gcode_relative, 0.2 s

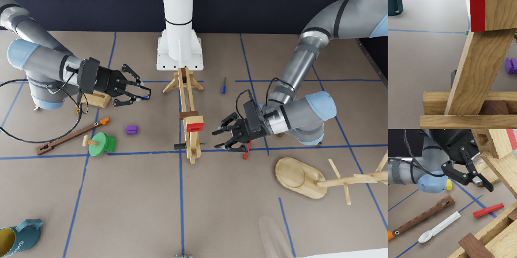R 467 -114 250, 7 89 -45, 80 -32 -51, 29. L 614 121 179, 5 -80 -60, -100 -6 0, 46. Camera 807 5 703, -41 7 -91, 6 100 5

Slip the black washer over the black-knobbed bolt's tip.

T1 G91 G1 X-13.3 Y15.2 Z18.9 A5.4 B3.6 C1.3 S0.0
